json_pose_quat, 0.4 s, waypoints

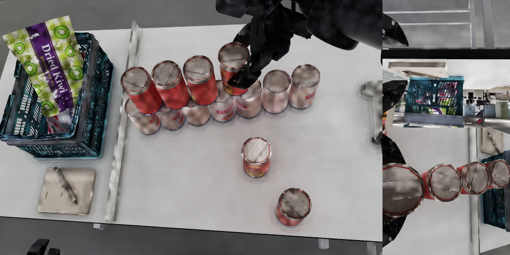R 548 -179 215, 2 53 -85, 100 -5 -1, 64. L 183 289 32, 95 -4 -31, 31 -2 95, 54. Camera 145 -206 866, 38 16 -91, 3 -99 -16
{"right": {"position": [0.548, -0.179, 0.215], "rotation": [0.193, -0.696, -0.663, -0.198], "gripper": 0.064}, "left": {"position": [0.183, 0.289, 0.032], "rotation": [0.424, 0.585, 0.557, 0.409], "gripper": 0.054}}

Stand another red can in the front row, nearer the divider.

{"right": {"position": [0.550, -0.181, 0.227], "rotation": [0.190, -0.696, -0.663, -0.200], "gripper": 0.048}, "left": {"rotation": [0.424, 0.585, 0.557, 0.410], "gripper": 0.055}}
